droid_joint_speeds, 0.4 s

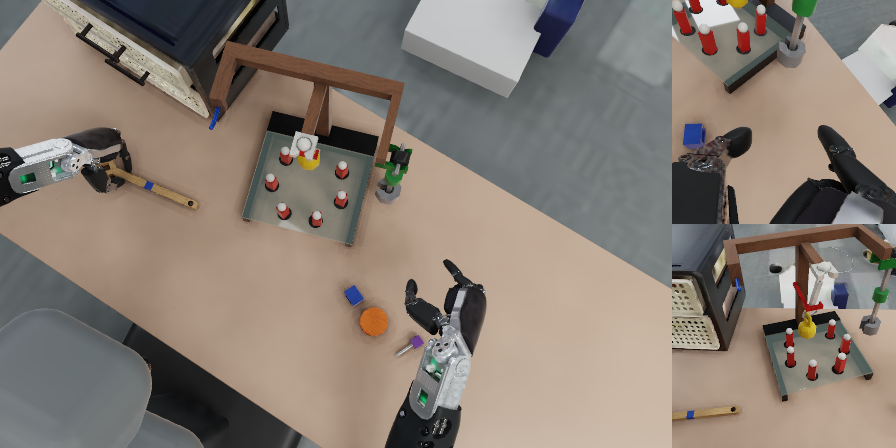R joints -23 -41 -13 -107 13 46 35, 417 -324 145, 55 48 -68, 76 -63 16, 53, tips 22 9 163, 10 72 151, -2 34 79, -16 33 80, -26 24 71. L joints -54 58 -56 -84 4 31 -23, 395 246 8, 0 -18 -98, 100 -1 0, 12, tips -23 30 159, -10 52 146, 2 34 81, 17 32 80, 27 23 72. Camera 226 -231 1097, 21 8 -97, 39 -92 1

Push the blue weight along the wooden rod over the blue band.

[0.04, -0.11, 0.12, -0.02, 0.05, -0.18, 0.05, 0.60, 0.000, 0.006, -0.001, -0.001, -0.011, -0.001, 0.000, 0.000, 0.000, 0.000, 0.000, 0.000, 0.000, 0.000, 0.000, -0.02, 0.05, 0.02, -0.06, 0.02, 0.02, -0.04, 1.00, 0.000, 0.000, 0.000, 0.000, 0.000, 0.000, 0.000, 0.000, 0.000, 0.000, 0.000, 0.000, 0.000, 0.000, 0.000]
